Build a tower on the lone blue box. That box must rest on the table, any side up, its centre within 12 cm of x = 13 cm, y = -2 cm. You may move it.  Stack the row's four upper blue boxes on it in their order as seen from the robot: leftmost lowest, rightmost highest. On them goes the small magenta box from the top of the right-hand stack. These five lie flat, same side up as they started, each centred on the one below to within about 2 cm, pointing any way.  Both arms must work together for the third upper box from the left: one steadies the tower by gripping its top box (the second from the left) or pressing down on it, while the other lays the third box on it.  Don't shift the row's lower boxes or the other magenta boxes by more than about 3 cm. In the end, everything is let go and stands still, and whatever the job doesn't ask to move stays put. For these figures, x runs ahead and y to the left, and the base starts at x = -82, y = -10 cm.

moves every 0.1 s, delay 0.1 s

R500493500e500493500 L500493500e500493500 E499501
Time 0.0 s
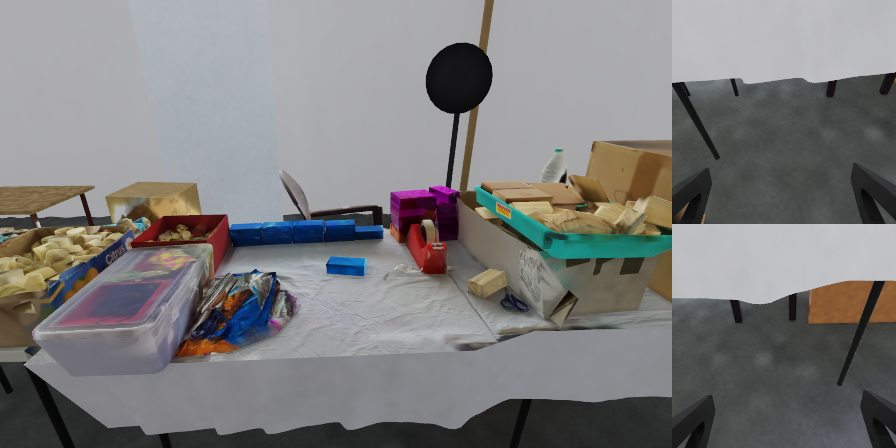C522 R577661327498535594600500502089e572651168 L452661327497534594600502502089e461651168 E500522

R502486499e500485499 L500487499e500486500
R503480499e500479499 L501481499e500480500
R502478499e500477499 L500479500e500478500
R502478500e500477500 L500478500e500477500
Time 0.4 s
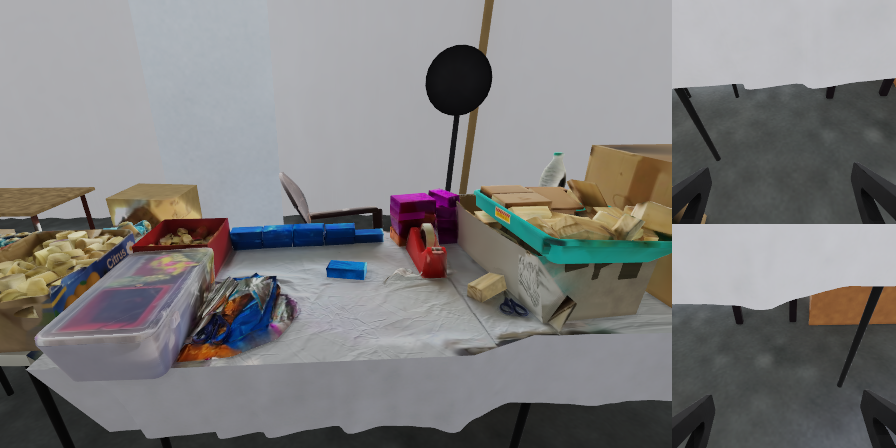C522 R576659330497535594600500503089e573649170 L451658329496534594600502503089e461649170 E500522

R501478500e500477500 L500477500e500477500
R501477500e500477500 L500478500e500477500
R501477499e500477499 L501478500e500478500
R502477499e500477500 L501478500e500477500
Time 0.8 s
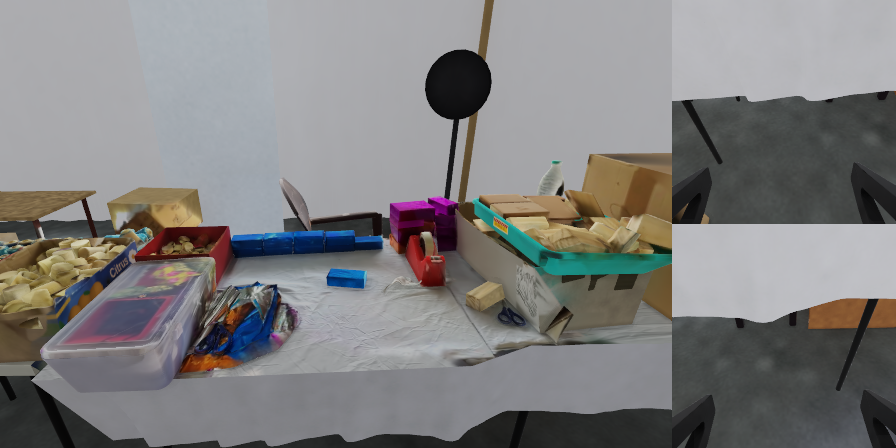C522 R573659328498535594600500502089e569649168 L449658328497534594600502503089e457649169 E500522

R502478500e500477500 L500478500e500477500
R501478500e500477500 L500478500e500477500
R501477500e500478500 L501478500e500477500
R502477500e500478500 L501478499e500478500
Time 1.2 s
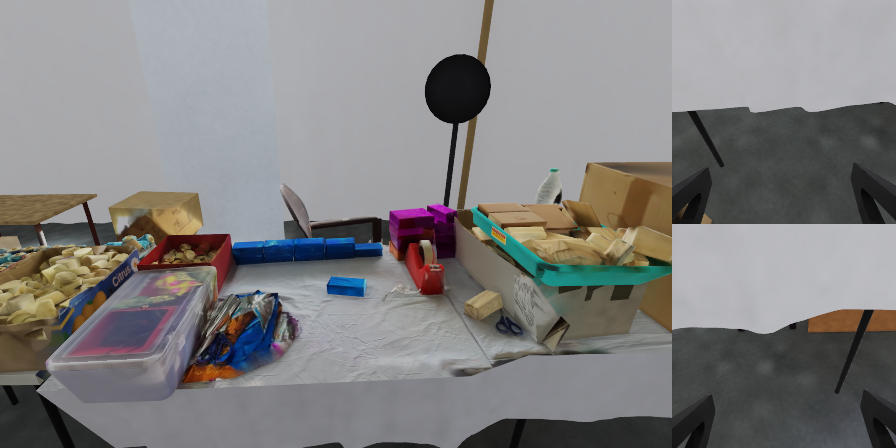C522 R576658330496535594600500504089e575648170 L452657328495534594600502504089e463648168 E500522

R502477500e500477500 L500478500e500477500
R501478500e500477500 L500478500e500477500
R501478499e500477499 L500477500e500477500
R502478499e500477499 L500477500e500477500
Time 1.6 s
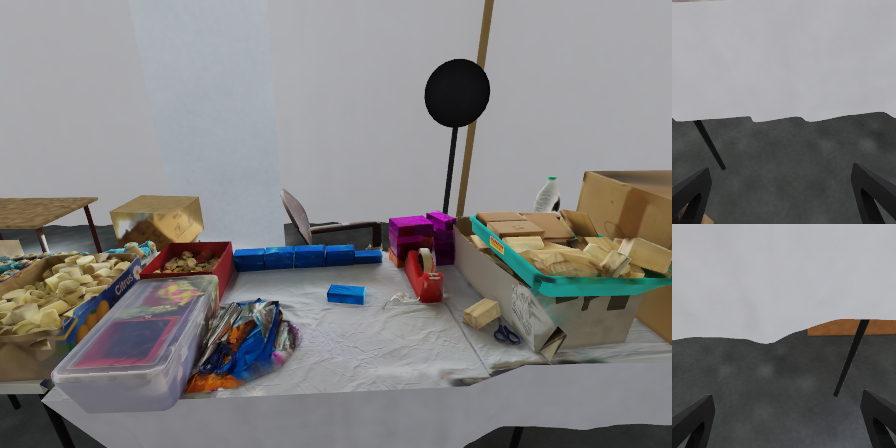C522 R577657333497535594600500503089e573647173 L452656332496534594600502503089e462647173 E500522

R502477500e500477500 L501478500e500477500
R501477500e500477500 L500478500e500477500
R501477500e500478500 L500478499e500477500
R502478500e500478500 L500477499e500478500
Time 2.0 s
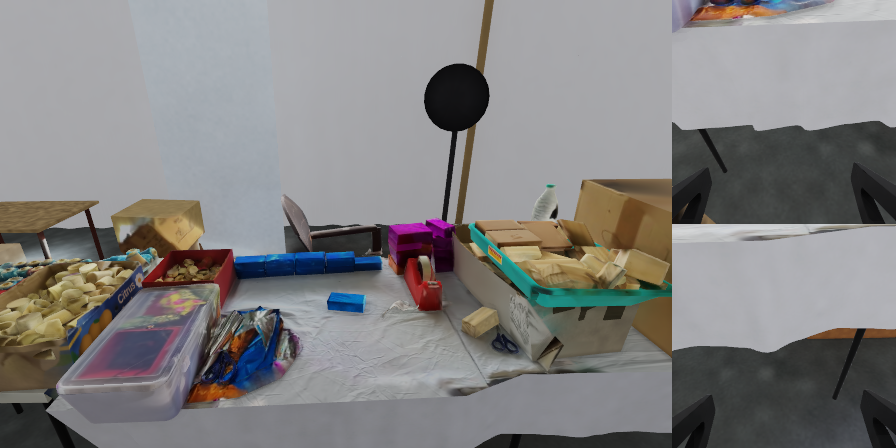C523 R573655329498535594600500502089e568645170 L448655330497534594600502502089e456645170 E500522

R502478500e500477500 L501478500e500478500
R501477500e500477499 L501478500e500477500
R501477499e500477499 L500477500e500477500
R502477499e500477499 L500477500e500477500
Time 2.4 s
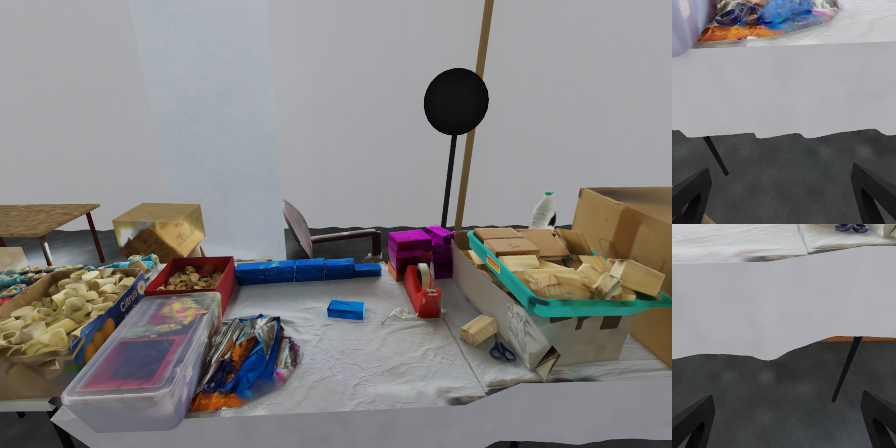C522 R578658330497535594600500503089e574649171 L453658329496534594600503503089e462649170 E500522

R502477500e500477500 L500478500e500477500
R501477500e500477500 L500478500e500477500
R501477500e500477500 L500478500e501477500
R502478500e500477500 L501477500e501477500
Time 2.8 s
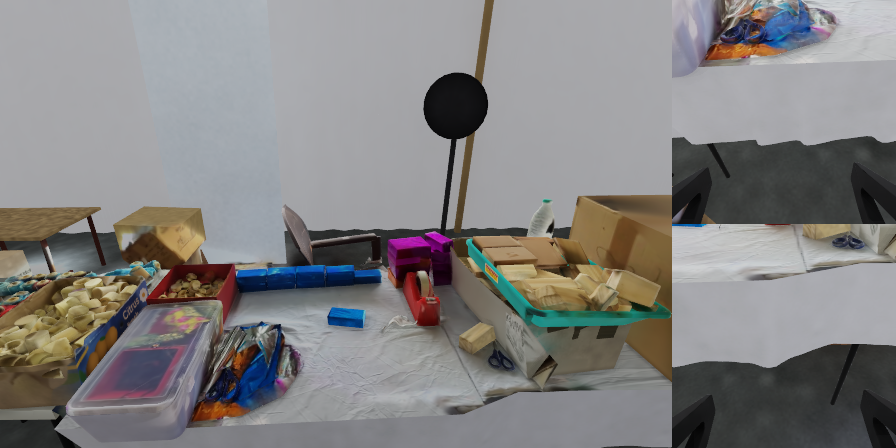C522 R576662330498535594600500502089e572652171 L451661330497534594600503503089e460652171 E500522

R502478500e500477500 L501477500e500477500
R501477500e500477500 L500478500e500478500
R501478499e501478500 L500478500e500478500
R501478499e500478499 L501478499e501478500
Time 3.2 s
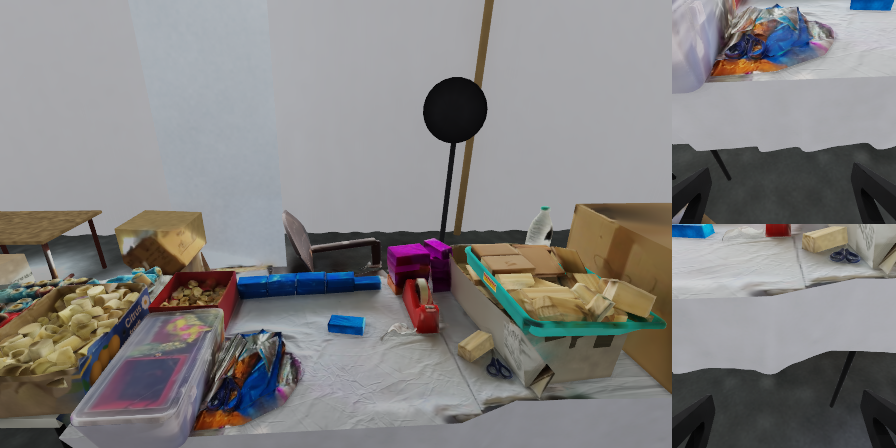C522 R573658330498535594600500502089e570648171 L449658330497534594600503503089e458648171 E500522

R501478500e500477500 L500478499e500477500
R501477500e500477500 L500478500e500477500
R501477500e500477500 L500477500e500477500
R501477500e500477500 L500477500e501477500
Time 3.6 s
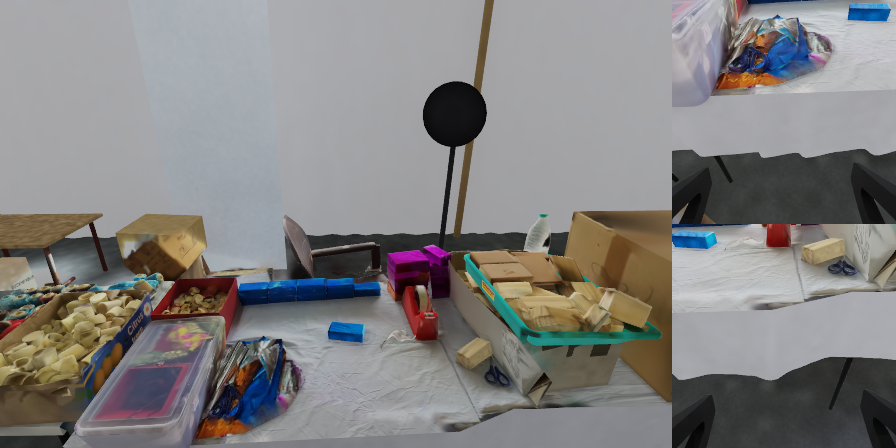C522 R576657329498535594600500502089e572647169 L452656329497534594600503502089e460647170 E500522

R501477500e500477500 L501478500e501477500
R501477500e500477500 L501478500e500477500
R501477500e500477500 L500478500e500477500
R501477500e500477500 L500477500e500478500
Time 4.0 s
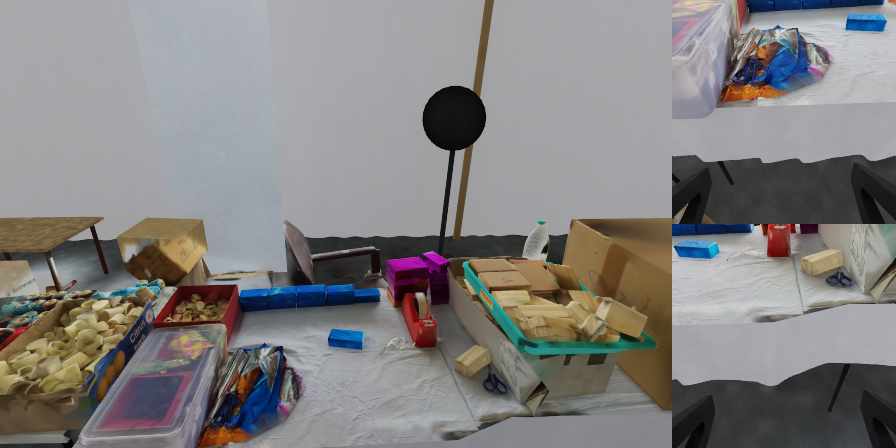C522 R572657330498535594600500502089e569648171 L448657330497534594600503503089e457648171 E500522

R501478500e500477500 L500477500e500478500
R500478500e500477500 L500478500e500478500
R500477500e500477500 L500478500e501477500
R500477500e500477500 L500478500e500477500
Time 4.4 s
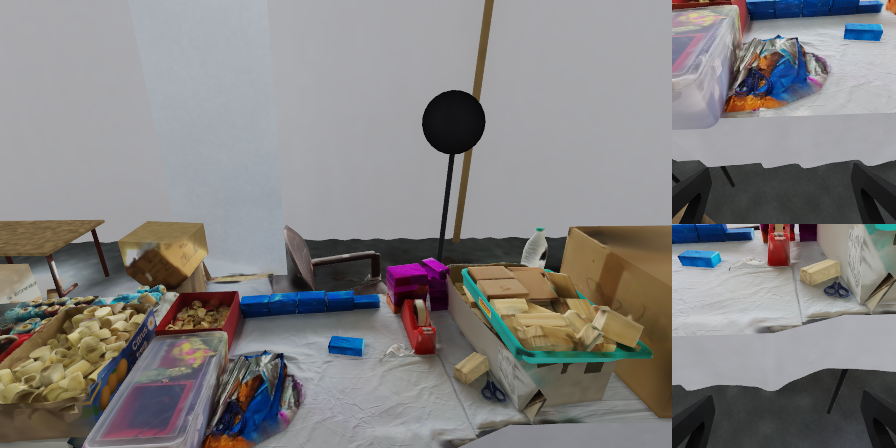C522 R576658327497535594600500503089e574648168 L451657326496534594600503504089e462648167 E500522

R500477500e500477500 L501477499e500477500
R500478500e500478500 L501477499e501478500
R500478500e500477500 L500478500e501478500
R500478500e500477500 L500478500e500478500
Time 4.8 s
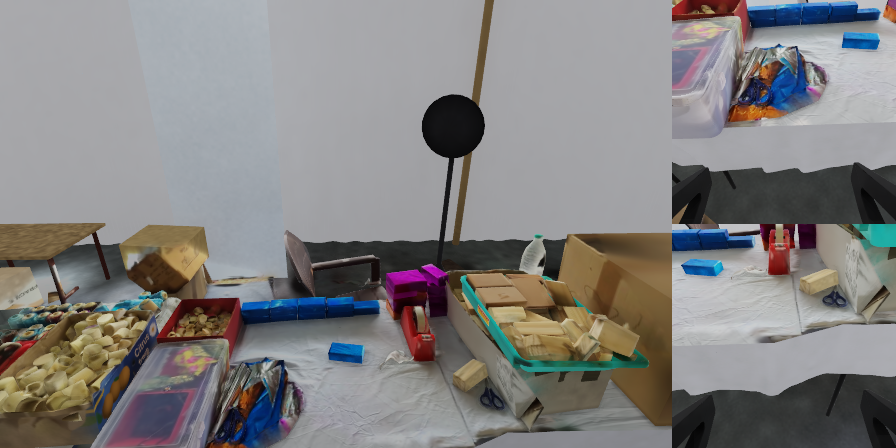C523 R578660329498535594600500502089e573650170 L453659329497534594600502502089e461650170 E500522

R500477500e500477500 L500478500e500477500
R500484500e500484500 L501485500e500484500
R500491500e500491500 L500492500e500491500
R500497500e500497500 L500497500e500497500
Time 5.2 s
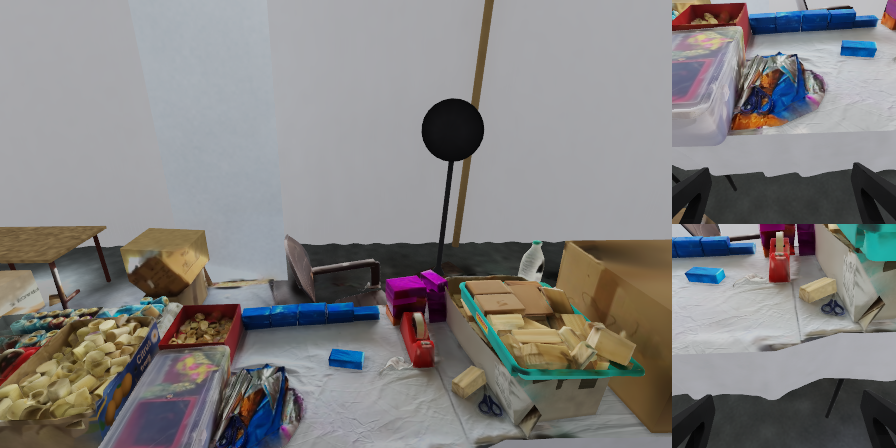C522 R576659331498535594600500502089e571650172 L451658332497534594600503502089e459650173 E500522

Re500498500 Le500498500
Re500499500 Le501499500
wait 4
E500689
E500689
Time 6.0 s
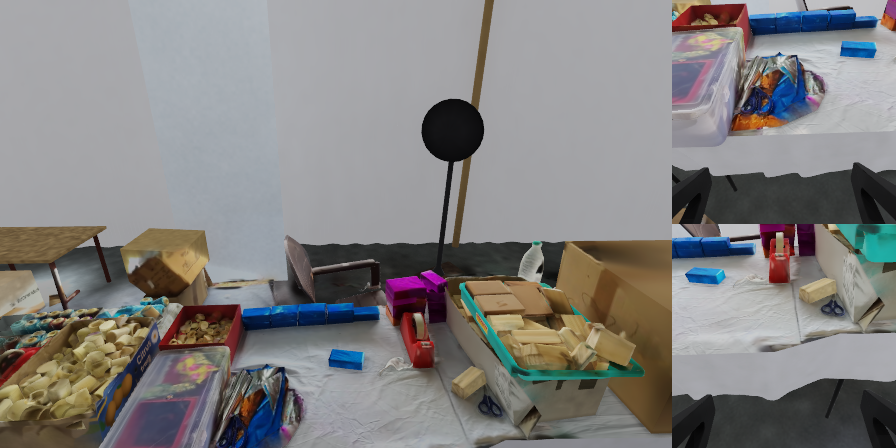C522 R576659331498535594600500502089e571650172 L451659332497534594600503502089e459650173 E500532

E500647
E500574
E500518
hold
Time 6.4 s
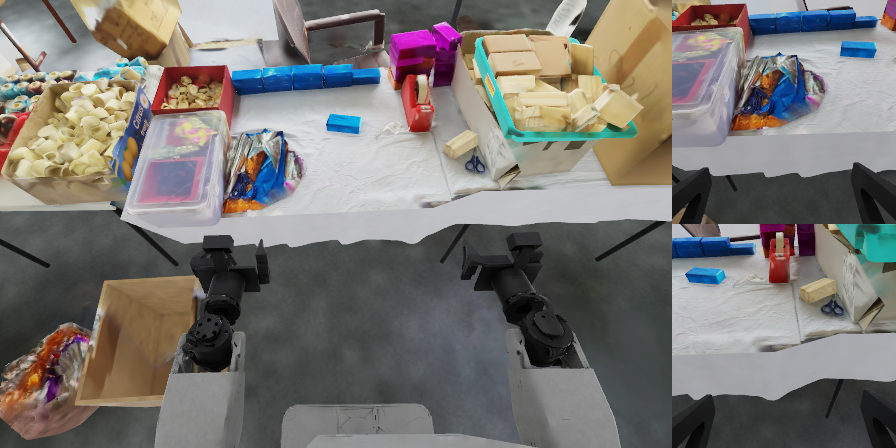C560 R574651325497535594600500503089e571641166 L449650324496534594600502503089e459641165 E500560

hold
B505500500
B510500500
B515500500
B518500500
B520500501
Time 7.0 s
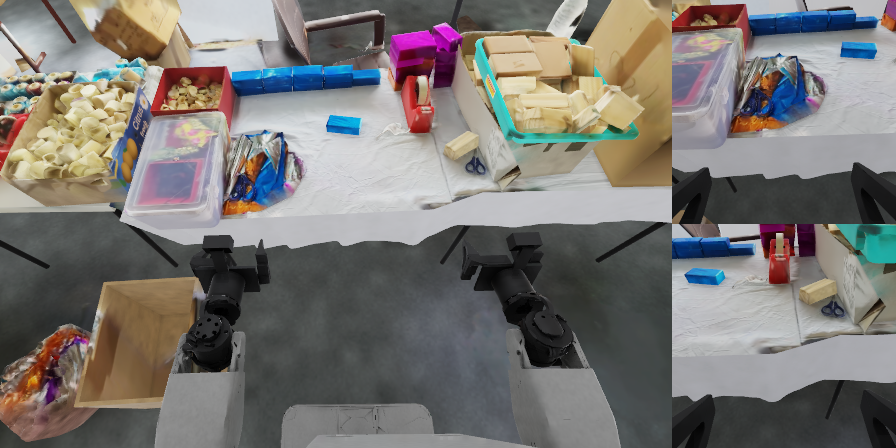C561 R574649327497535594600500503089e571639168 L449648326496534594600502504089e459639167 E500560

B520500501
B520500501
B520500500
B520500500
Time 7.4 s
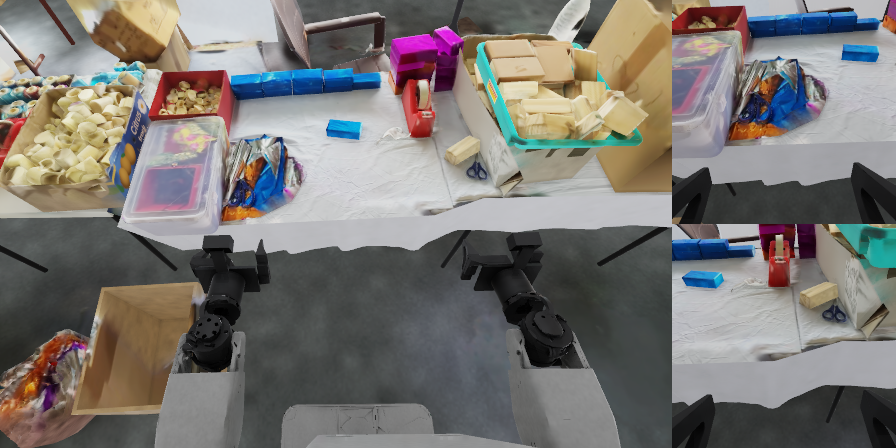C560 R575655328498535594600500502089e571645168 L451654328497534594600502502089e459645168 E500560

B520500501
B520500501
B520500501
B520500501
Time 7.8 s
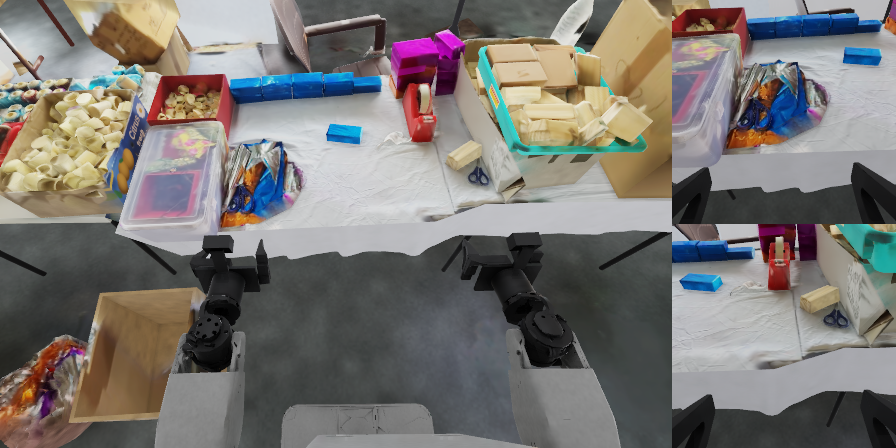C560 R580650329497535594600500503089e578640170 L455649328496534594600502504089e466640168 E500560

B520500501
B520500501
B520500501
B520500500
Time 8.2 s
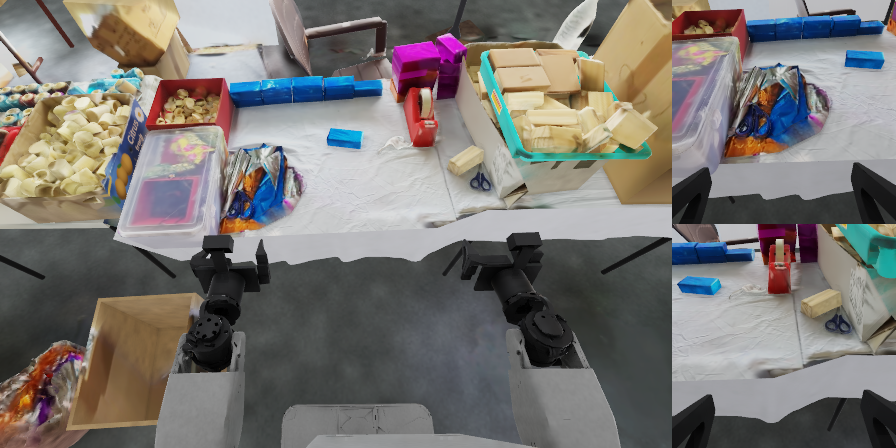C560 R575650327497535594600500503089e572640167 L451650326496534594600502503089e460640167 E500560

B520500500
B520500501
B520500501
B520500501
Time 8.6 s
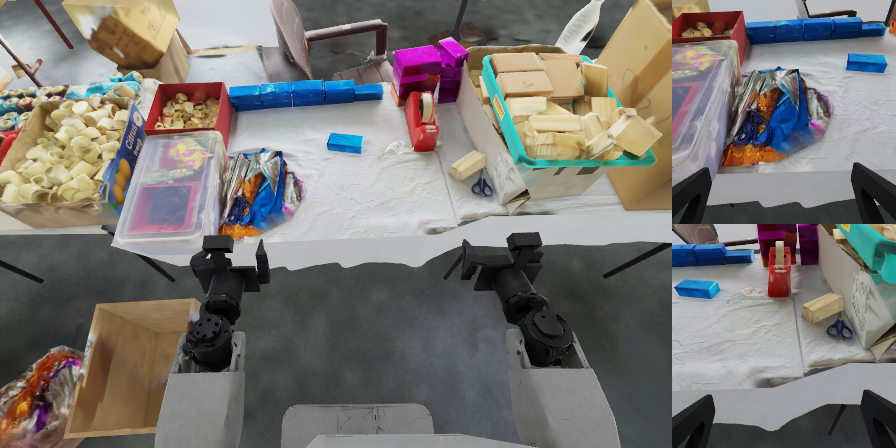C560 R577651329497535594600500503089e574642169 L452651327496534594600502504089e462641168 E500560

B520500501
B520500501
B520500501
B520500501
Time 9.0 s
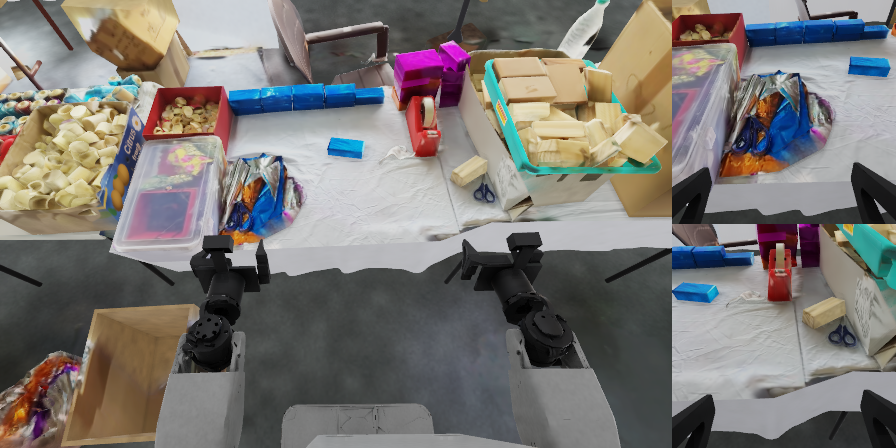C560 R576650327498535594600500502089e572640168 L451649327497534594600502502089e460640168 E500560

B520500501
B520500501
B520500500
B520500500
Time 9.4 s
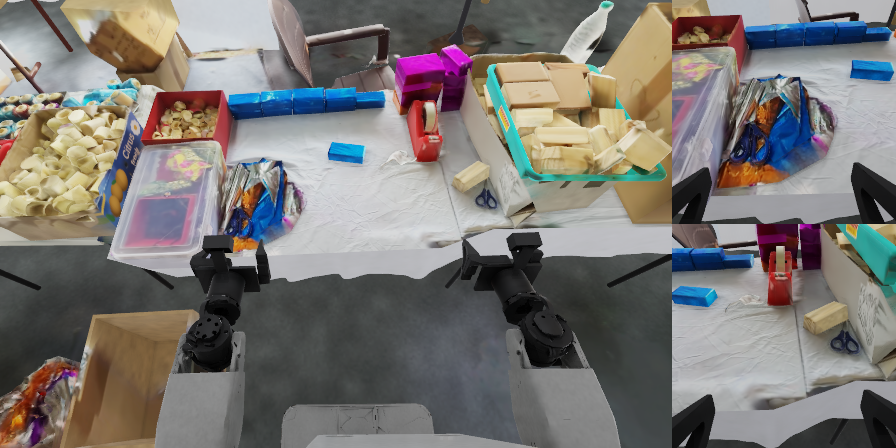C560 R570650326497535594600500503089e566641167 L445650326496534594600502503089e454641166 E500560

B520500501
B520500501
B520501501
B520501501
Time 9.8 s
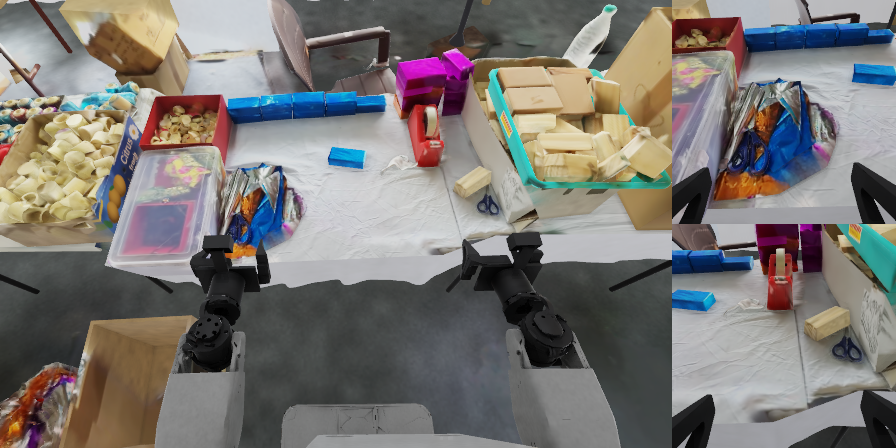C561 R575652325497535594600500503089e572642166 L450651324496534594600502503089e460642165 E500560

B520501501
B520501501
B520501501
B520501500
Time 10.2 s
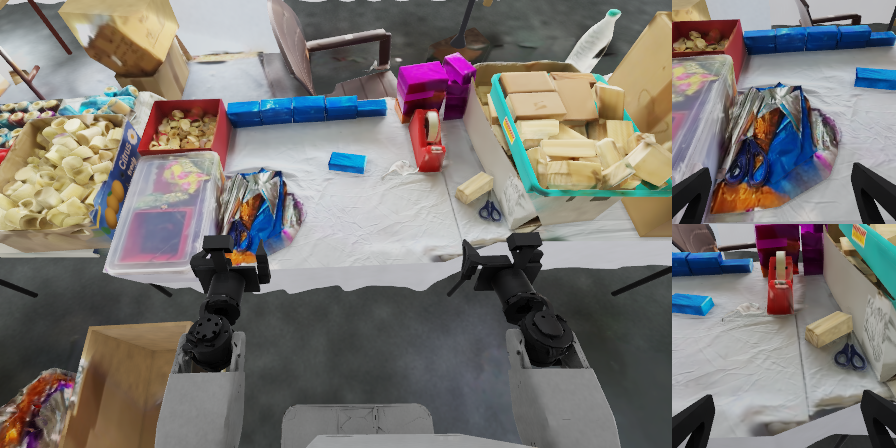C560 R574651328497535594600500503089e572641168 L449650326496534594600502504089e460641167 E500560

B520501500
B520501501
B520501501
B520501501
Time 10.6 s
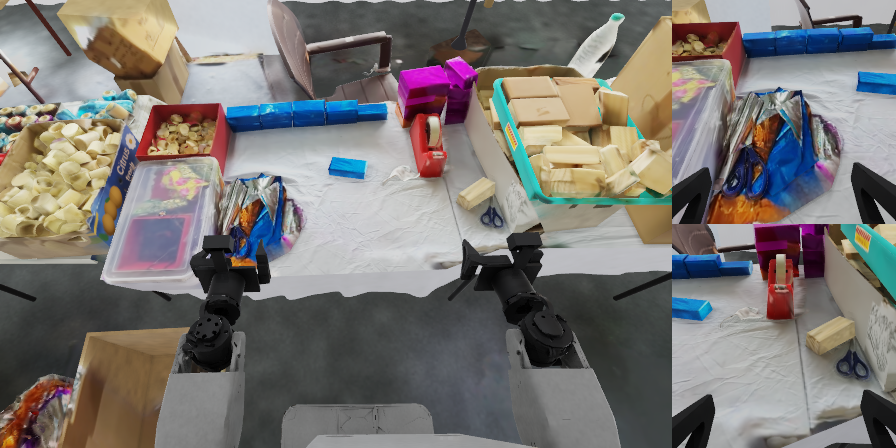C561 R573654326497535594600500503089e570644166 L448654325496534594600502503089e458644166 E500560

B520501501
B520501501
B520501501
B520501501
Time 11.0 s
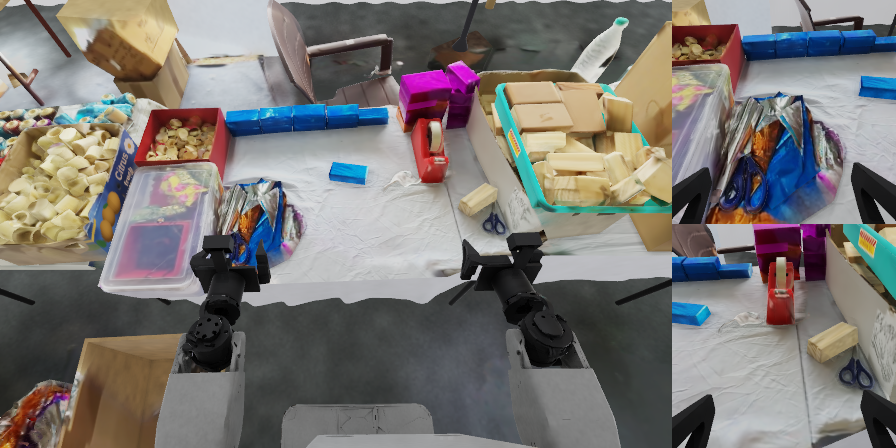C560 R573650333497535594600500503089e571641174 L448650332496534594600502504089e459641173 E500560

B520501501
B520501500
B520501500
B520502501
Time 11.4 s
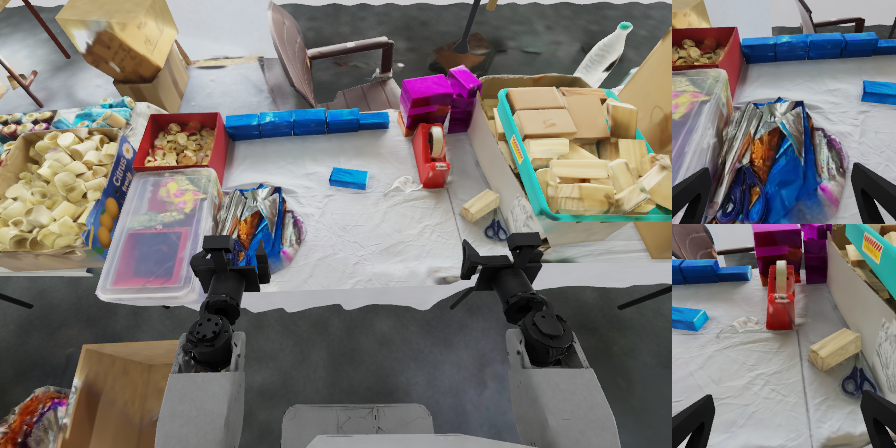C560 R579654330497535594600500503089e577644171 L455653329496534594600502504089e465644169 E500560

B519502501
B520502501
B520501501
B520501501
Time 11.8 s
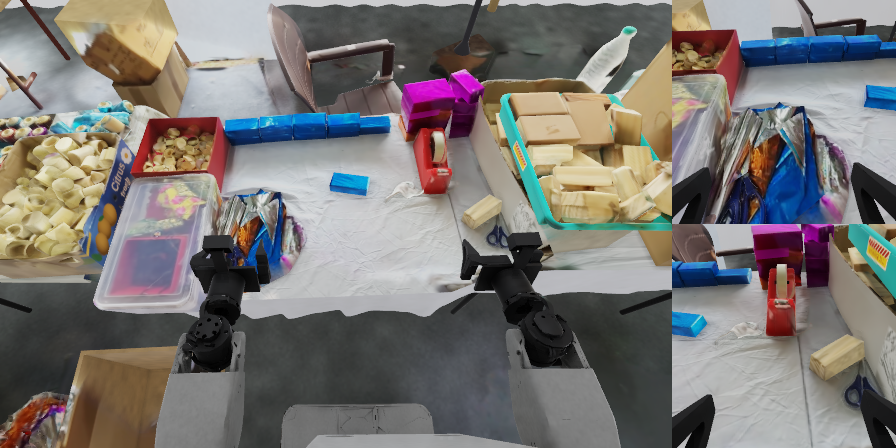C561 R574656325498535594600500502089e570646165 L449655324497534594600502503089e458646165 E500560

B520501501
B520501501
B520501500
B520501500
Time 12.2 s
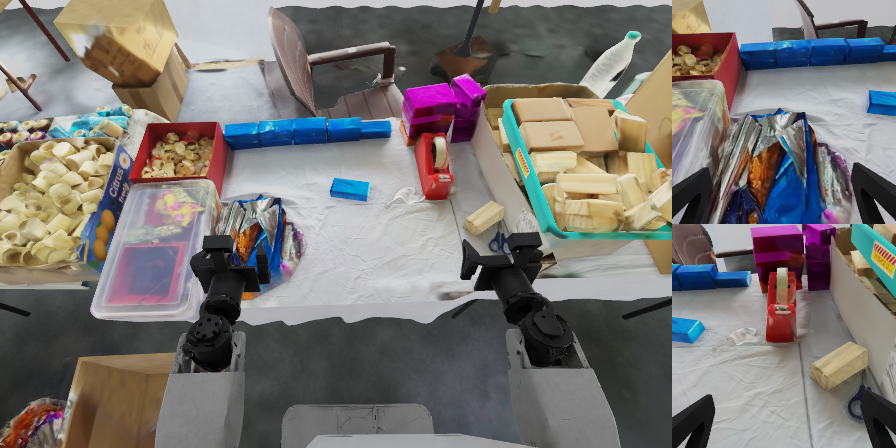C561 R577652327498535594600500502089e573642168 L452651327497534594600502503089e461642168 E500560

B520501501
B520502501
B520502501
B520502501
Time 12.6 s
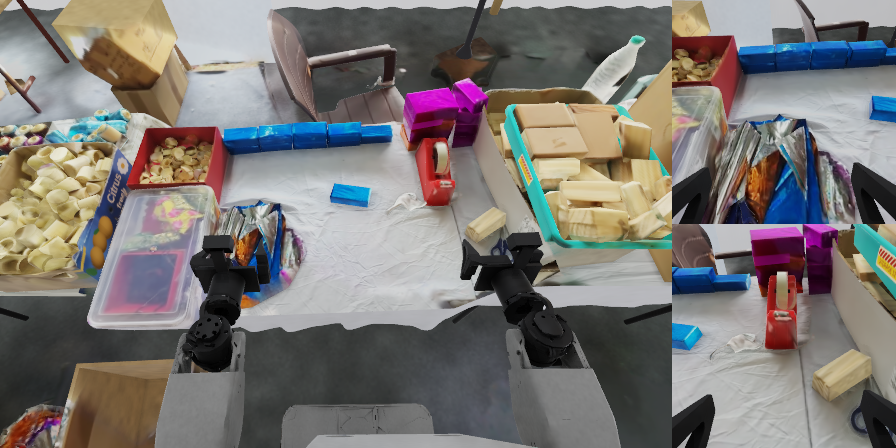C560 R576653325497535594600500503089e573643166 L452652325496534594600502503089e461643165 E500560

B520501501
B520501501
B520501501
B520501500
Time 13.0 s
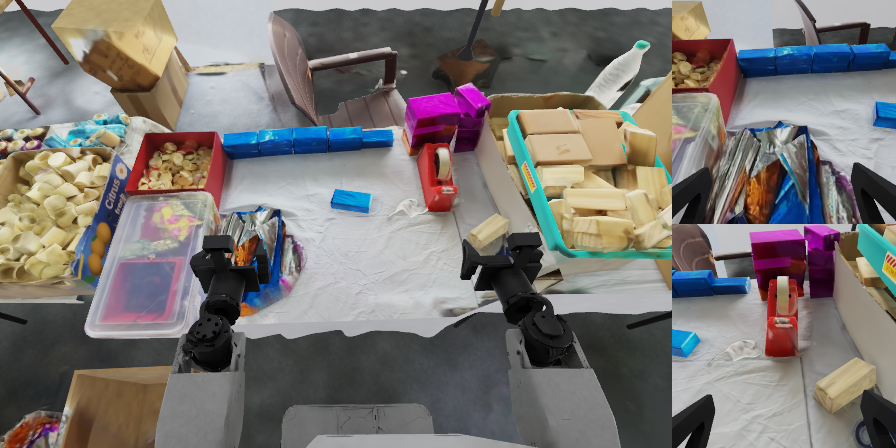C561 R575651325497535594600500503089e572641165 L450651324496534594600502503089e460641165 E500560

B520501500
B520501501
B520502501
B520502501
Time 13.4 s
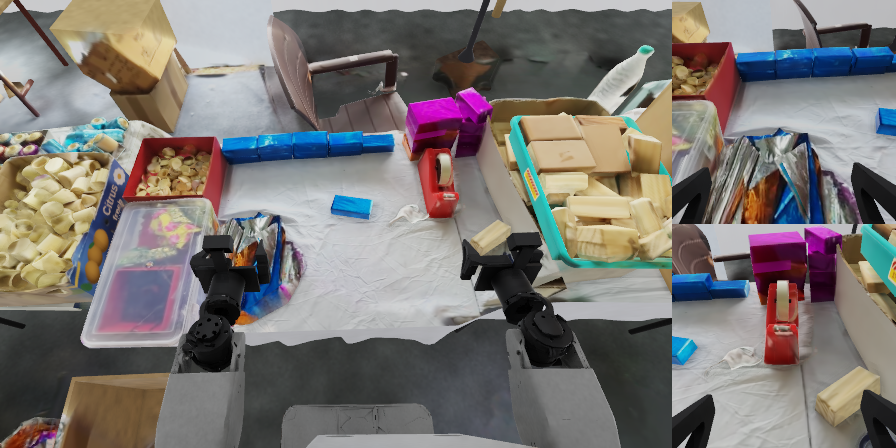C560 R576652326498535594600500502089e571642167 L451651327497534594600502502089e459642167 E500560

B520502501
B520501501
B520501501
B520501501
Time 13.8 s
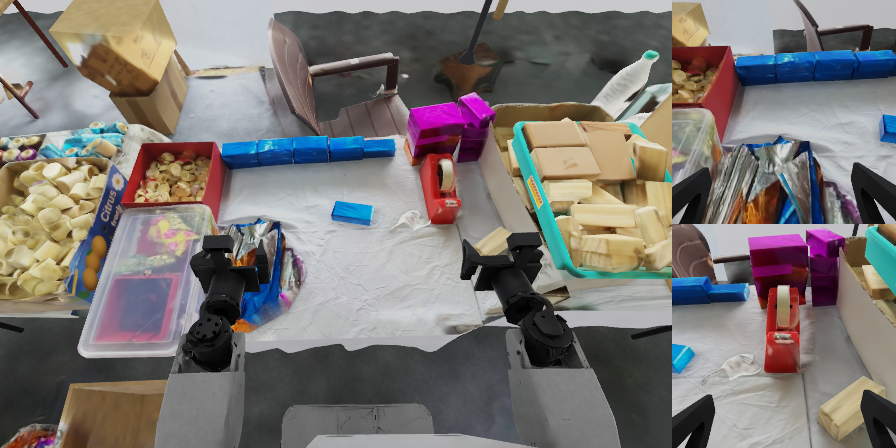C560 R575650327497535594600500503089e573641168 L450650326496534594600502504089e461641167 E500560

B520501501
B520501501
B520501500
B520502500
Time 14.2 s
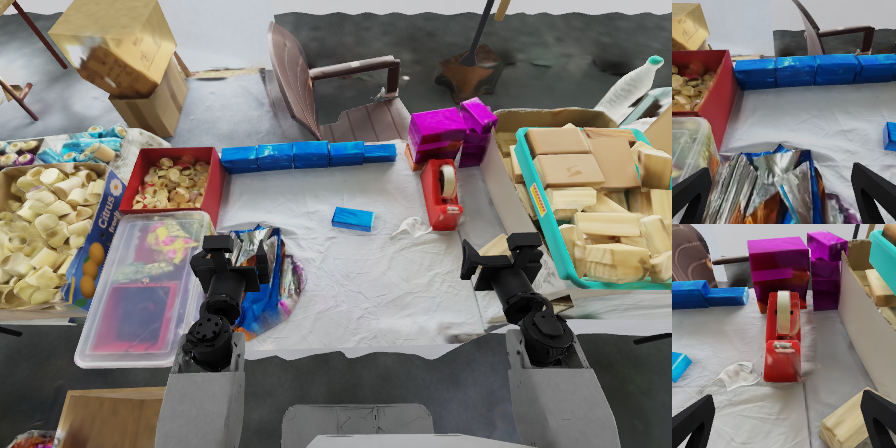C560 R577651327497535594600500503089e575641167 L452650325496534594600502504089e463641166 E500560

B520502501
B520502501
B520501501
B520501501
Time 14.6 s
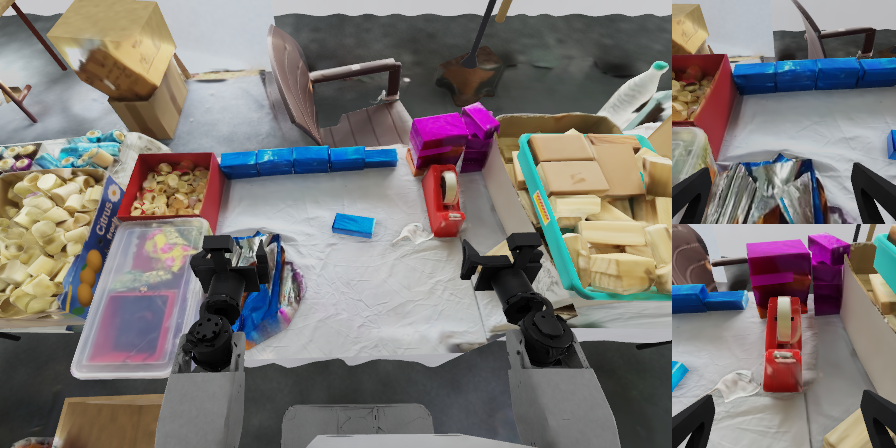C561 R575651328496535594600500504089e573641168 L450650326495534594600502504089e461641167 E500560

B520501501
B520501501
B520501500
B520502501
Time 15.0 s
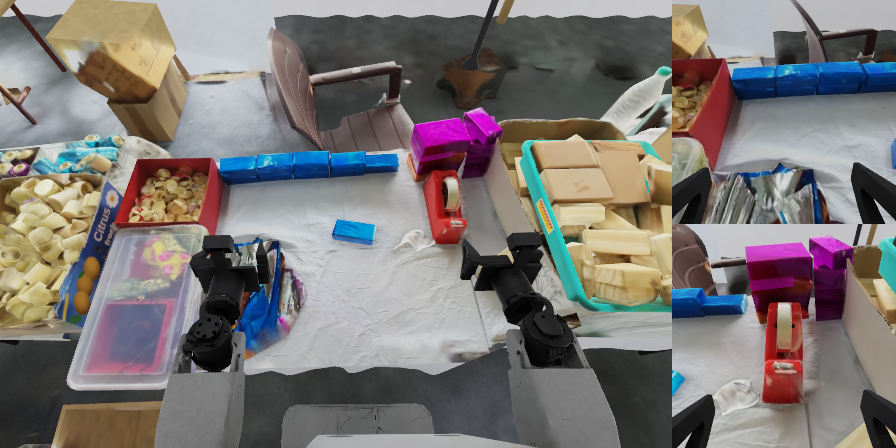C560 R581651329497535594600500503089e577641169 L456650328496534594600502503089e465641169 E500560

B520502501
B520502501
B520501501
B520501500
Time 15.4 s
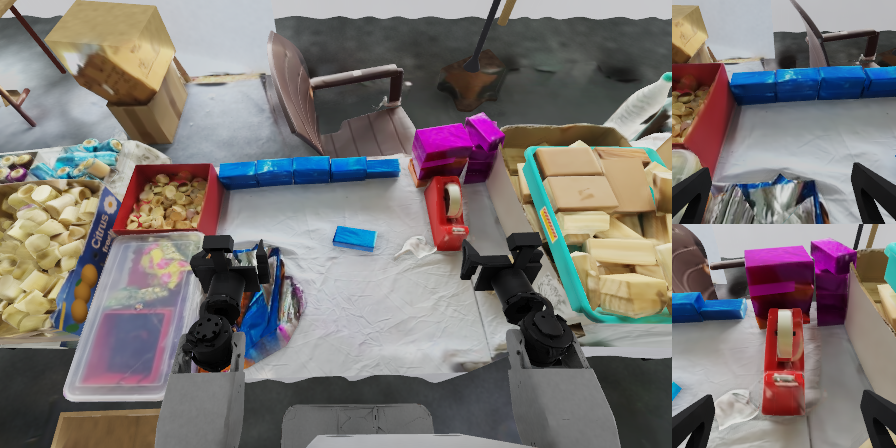C560 R572651327497535594600500503089e570641167 L448650325496534594600502504089e458641166 E500560

B520501501
B520501501
B520501501
B520501501
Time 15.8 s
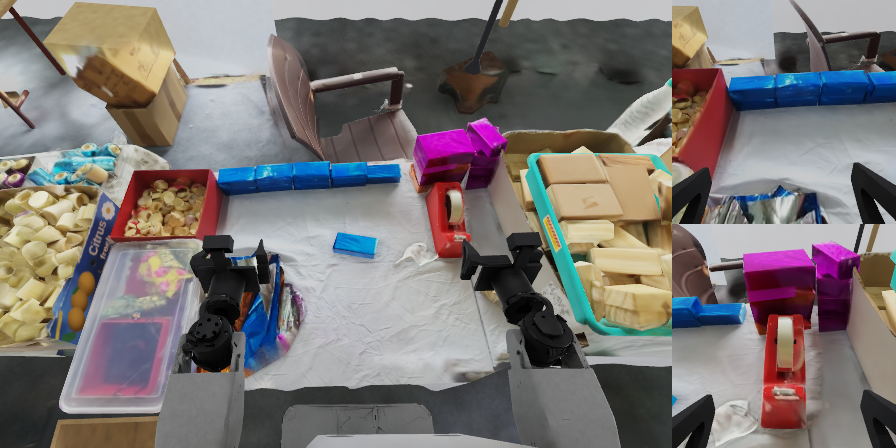C560 R576651327497535594600500503089e574641168 L451651326496534594600502504089e462641167 E500560

B520502500
B520502500
B520502501
B520501501
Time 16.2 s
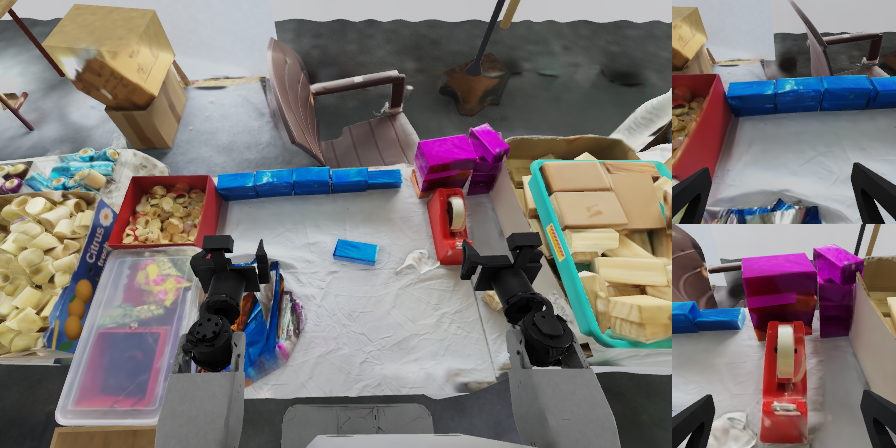C560 R575650331497535594600500503089e573640172 L451649330496534594600502503089e461640171 E500560

B520501501
B520501501
B520501501
B520501501
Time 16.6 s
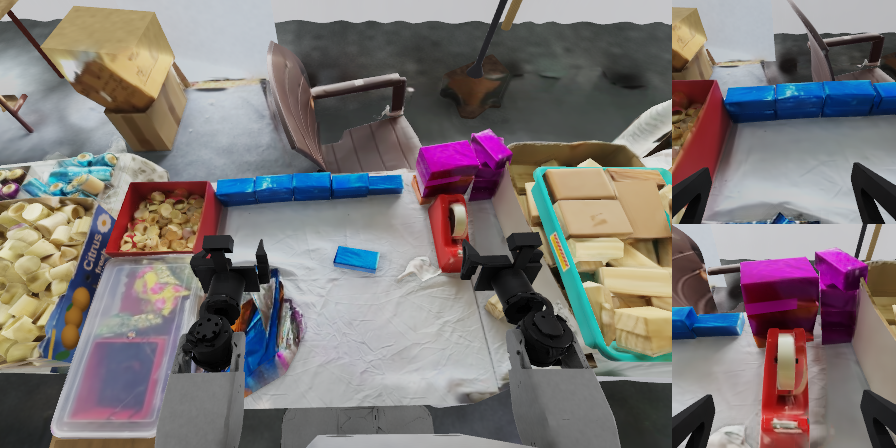C560 R575650329497535594600500503089e571641169 L450650328496534594600502503089e459641169 E500560

B515501500
B510502500
B505502500
hold
